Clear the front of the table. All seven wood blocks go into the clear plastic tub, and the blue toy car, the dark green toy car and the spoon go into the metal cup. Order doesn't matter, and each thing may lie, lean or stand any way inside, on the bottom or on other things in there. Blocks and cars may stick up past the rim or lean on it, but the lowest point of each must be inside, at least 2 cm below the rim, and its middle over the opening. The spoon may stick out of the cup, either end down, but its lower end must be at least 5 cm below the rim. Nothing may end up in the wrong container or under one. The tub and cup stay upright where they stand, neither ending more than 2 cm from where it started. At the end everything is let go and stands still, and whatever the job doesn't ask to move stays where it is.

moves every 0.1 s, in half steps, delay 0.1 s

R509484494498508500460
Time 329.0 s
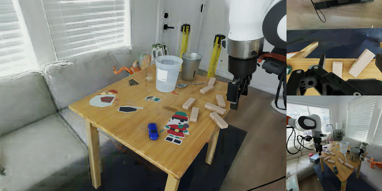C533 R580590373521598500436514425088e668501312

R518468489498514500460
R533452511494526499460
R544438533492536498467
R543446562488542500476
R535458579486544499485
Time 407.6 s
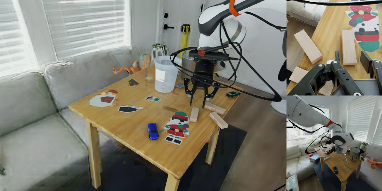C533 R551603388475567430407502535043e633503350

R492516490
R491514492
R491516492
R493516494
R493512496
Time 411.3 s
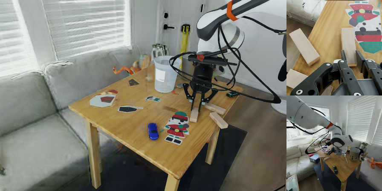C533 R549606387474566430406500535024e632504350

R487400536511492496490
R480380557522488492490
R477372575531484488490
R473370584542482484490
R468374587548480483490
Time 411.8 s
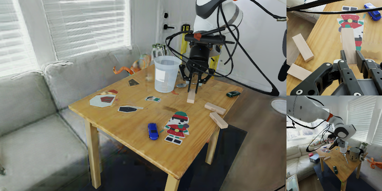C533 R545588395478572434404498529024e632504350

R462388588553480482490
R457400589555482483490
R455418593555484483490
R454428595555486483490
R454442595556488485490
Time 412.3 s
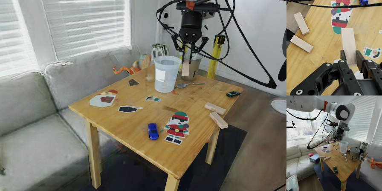C533 R539567410490591459402498518024e628505351

R454450595556488487490
R463466570541492490490
R461474572542492494490
R461482572542494496490
R464484568542494496490
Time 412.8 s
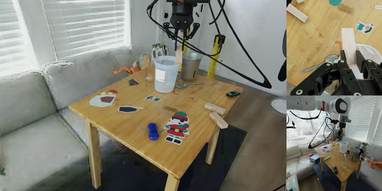C533 R534559422499599483401501511024e622508353

R463488560537494497490
R465490554533494499490
R468490549529496500490
R473492541524496501490
R474492536518498502490
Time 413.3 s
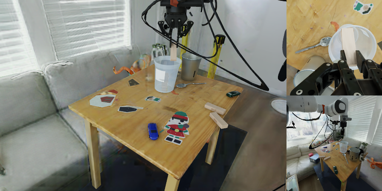C533 R530559431501600499400502508024e619510354

R477492534514498503490
R477492532512498502490
R477492534512498502490
R478494536512498502490
R483492533512498500490
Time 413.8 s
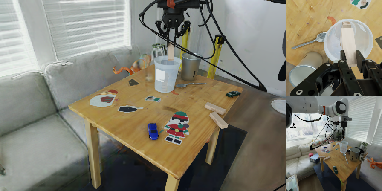C533 R528560434501600502400501508024e617511355

R486490528510498500490
R489490522510498500490
R492488519510498500490
R494488517510498500490
R497488516510498500490
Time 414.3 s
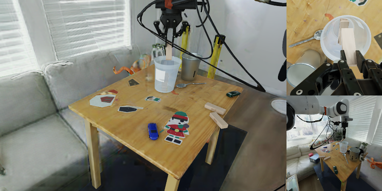C533 R526560436501600503400501508024e616513356

R494490511508498502490
R493494507506498501490
R495498503
hold
hold
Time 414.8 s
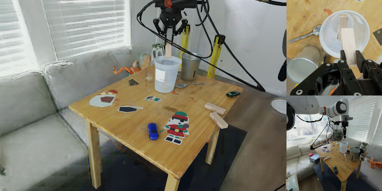C533 R526558437501600507400500507024e615513356

hold
hold
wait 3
R501522494
R500544492
R503566486
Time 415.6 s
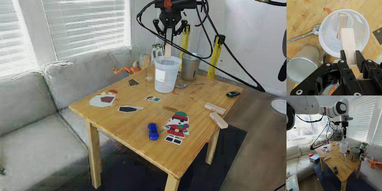C533 R525560438501600507400500507024e615513356

R506574481
R511568478
R513554476
R515538477
R515528478
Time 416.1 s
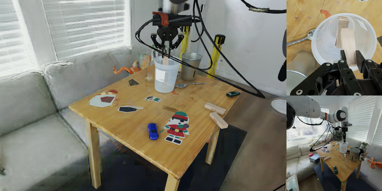C533 R524573437501600507400501505024e616512355

R514520480
R514516482
R511512484
R509506486
R509506486
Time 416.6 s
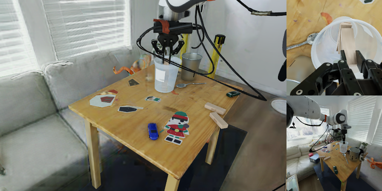C533 R525579436501600506400501505024e617511354

R509508486
R509508486
R507504487
R507498487
R506494489
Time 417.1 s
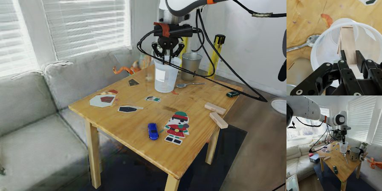C533 R525581435501600506400501505024e618510353

R506492489
R506492489
R506492489
R506494491
R506496493
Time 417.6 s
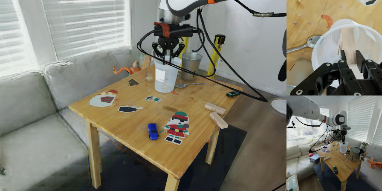C533 R525581435501600507400500506024e618510353

R503498496
hold
hold
hold
hold
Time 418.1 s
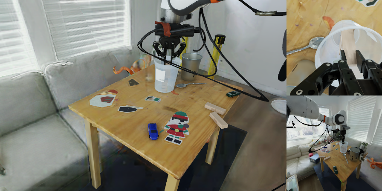C533 R526580434501600507400500507024e619509352

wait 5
R500494502500500500519
R500486502500500500519
R500458502500500500519
R500432500500500500510
R520422482492490498500
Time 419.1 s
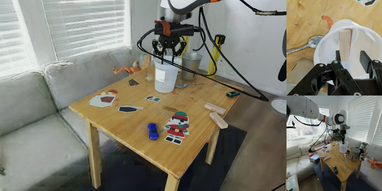C533 R526578434500600508400499507042e620509352

R541422461484480497500
R561442441476468497500
R570462427468460498500
R558480434472466498500
R561500431470464498500
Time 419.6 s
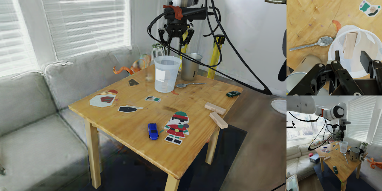C533 R532567429501600501400501494042e623507350

R565514423470460498500
R555516432472466498500
R558524428472464496500
R560532425470462496500
R550528433474468497500
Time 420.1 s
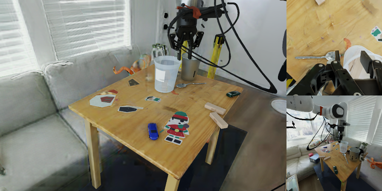C533 R542570420506599489403503474042e628504348

R552536435472466496500
R554542434471462494500
R546534442474468497500
R547542440473466494500
R547548438471464492500
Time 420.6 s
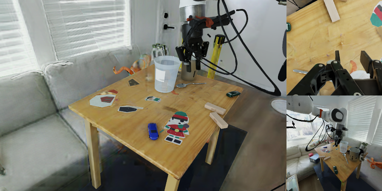C533 R550578412514597479411504455042e630503346

R540538445475468495500
R541542449475468493500
R540542453475468491500
R539540457478468489500
R536538464480470490500
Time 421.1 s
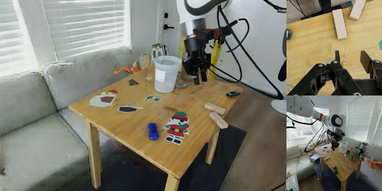C533 R557588404524593471421502439042e629503346

R530534473484474491500
R525526479486478491500
R522520482487482493500
R517510485489486494500
R517506487491488496500
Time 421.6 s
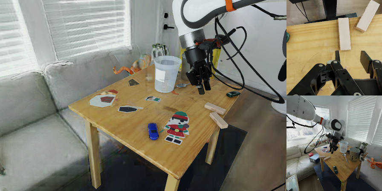C533 R561595400532589469429501430042e628504347

R515506487493490496500
R515506487493492496500
R515508487495492497500
R515506489495492497500
R510504490496494499500
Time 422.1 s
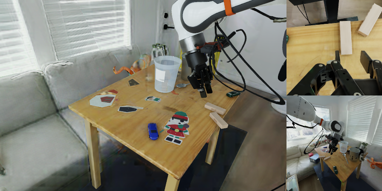C533 R562597398535588468431501428042e628504347

R507500493496494499500
R505496495496494501500
R505494497496494501500
R503494496498496502500
R503494496
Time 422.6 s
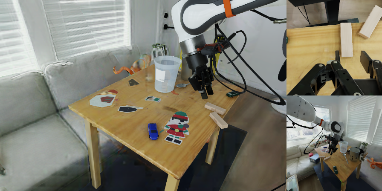C533 R563598398536588468431501427042e628504347

R503494496
R503494496
R503494496
R503496496
R503496496
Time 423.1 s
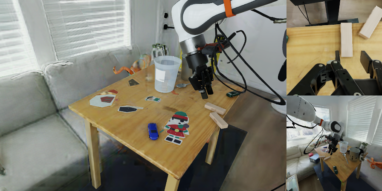C533 R563598398536588468432500426042e628504347

R505498497
R505500497
hold
hold
hold
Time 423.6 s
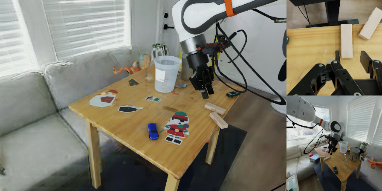C533 R564597397536588468432501426042e628504346

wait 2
R503510495
R511522488
R513534486
R511538488
R504538493
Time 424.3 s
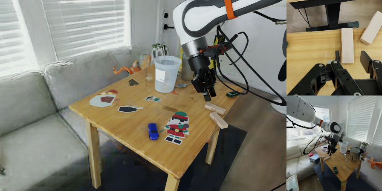C533 R566600396538586466432501426042e628504346

R500534498
R496526501503500505500
R493524503503500507500
R493524505503500507500
R491526504503500507500
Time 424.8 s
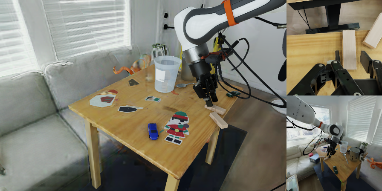C533 R568604394538586466433501426042e629504346

R491524504503500505500
R489522504503500505500
R489518506503500505500
R486514507505500507500
R486512509505502507500
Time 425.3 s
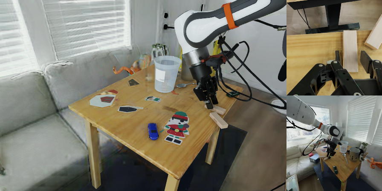C533 R568606393538586466433501426042e629504346

R486510507503502505500
R488508508503502505500
R491508506
R493506503
R496504501
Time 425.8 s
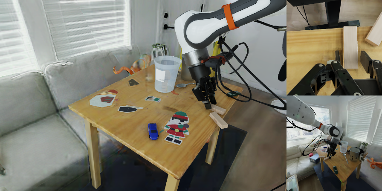C533 R567607395537587467433500426042e629504346

hold
hold
hold
R498500500500500500460
R500500500500500500460
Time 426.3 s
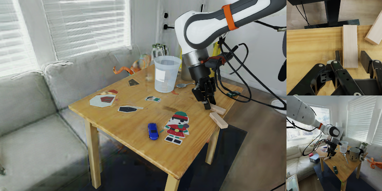C533 R567608395536587467433500426040e629504346

R500500500500500500462
R500500500500500500471
R500500500500500500477
R500500500500500500477
R500500500500500500477
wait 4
R498478502
R495458503
R485428515502512502490
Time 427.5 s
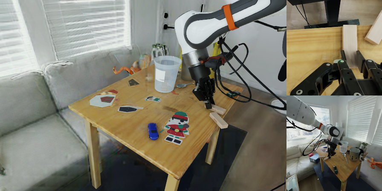C533 R566607395536587467433500426024e629503346

R477404524502524502490
R463386539504536503490
R452380554505546503490
R444382562509550504490
R442388564511550504490
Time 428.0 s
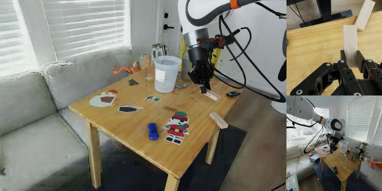C533 R560592401525591466420499440024e630503346

R438398565513550505490
R436406564514548503490
R433416568516548503490
R432422572518548502490
R432438572518544500490
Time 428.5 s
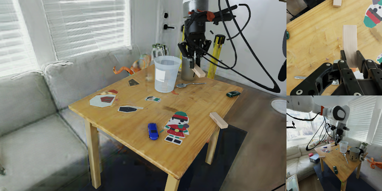C533 R549572413507596473405498468024e630504348

R430450573520542500490
R440468563518532500490
R437480567521532496490
R441488570524530495490
R446492566524528493490
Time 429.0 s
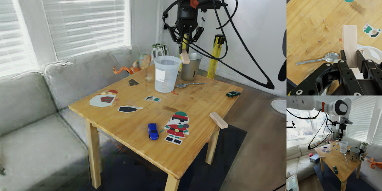C533 R539563424498599484400497492024e626506351

R451498561522522492490
R458502555518518493490
R465504550516514493490
R471506543514512493490
R479506534512508492490
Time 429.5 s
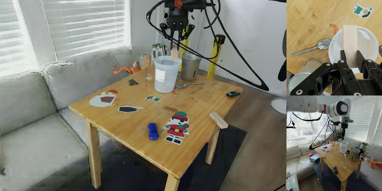C533 R531562432497600493400497504024e620510355

R481506531509504494490
R484506529507502493490
R484506529507502493490
R484508529506502493490
R484508527506502493490
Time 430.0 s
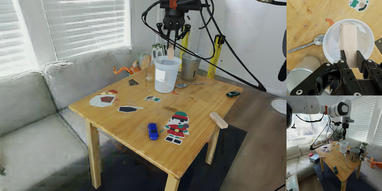C533 R528562435497600496400497507024e618512357

R487508522504500493490
R492506517504500491490
R498506512504500491490
R502504509504500491490
R505504507502500490490
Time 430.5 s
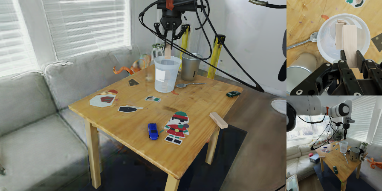C533 R526563437496600497400496507024e616514358

R505504505502500490490
R505504503502500492490
R502504502501502494490
hold
hold
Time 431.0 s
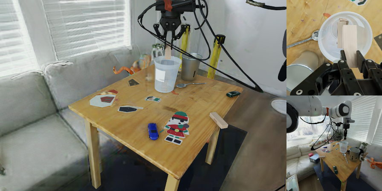C533 R526564438500600498400500507024e614515359

hold
hold
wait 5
R502518498
R502536498
R504556499
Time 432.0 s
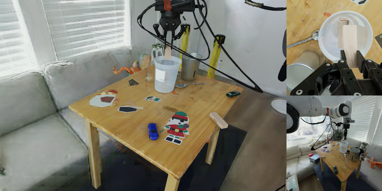C533 R526564438501600498400501507024e613516360

R502566500
R502564500
R502554498
R505540497
R505530495
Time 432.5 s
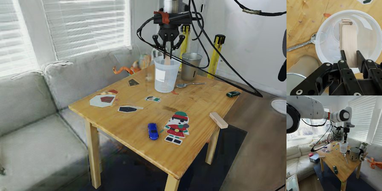C533 R526575439502600497400502508024e613516360

R505522495503498505490
R505518495503498505490
R503516496503498505490
R503516496503498505490
R503518496503498505490
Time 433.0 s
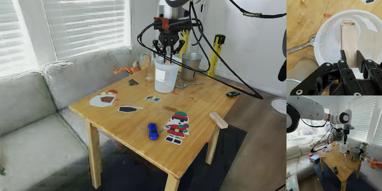C533 R527579439502600496400502508024e614515359

R503514496503498505490
R503508496503498505490
R501504496503498505490
R500500498505498505490
R500500498505498505490
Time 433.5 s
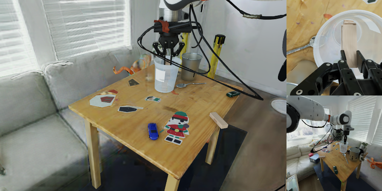C533 R527582438502600496400503508024e614515359

R500500498503498505490
R503500495
R503502495
R503502496
hold
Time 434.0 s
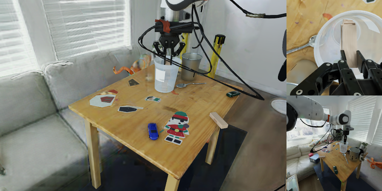C533 R527581438500600498400501508024e615513358

hold
hold
hold
hold
R498492502500500500519
